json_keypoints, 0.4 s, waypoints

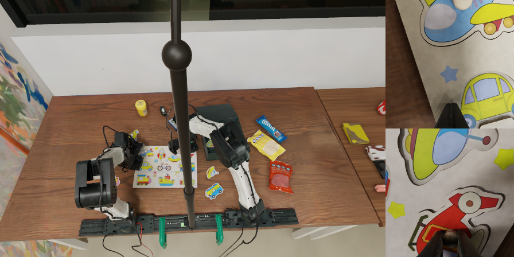R 334 1 21, -3 11 -99, 95 31 0, 12. L 273 241 20, 26 -16 -95, -32 -95 8, 0. Camera -199 1 997, 56 -3 -82, -5 -100 0
{"right": {"points": [337.3, -11.6, 139.8, 318.7, -3.5, 20.5, 348.7, 6.3, 20.7]}, "left": {"points": [242.8, 260.4, 134.4, 270.3, 231.4, 20.9, 276.6, 250.3, 19.3]}}

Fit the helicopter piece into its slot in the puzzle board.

{"right": {"points": [338.4, -11.1, 141.9, 310.1, -6.0, 22.6, 359.4, 9.9, 22.8]}, "left": {"points": [237.5, 260.1, 128.6, 260.9, 231.3, 14.0, 267.1, 250.3, 12.3]}}
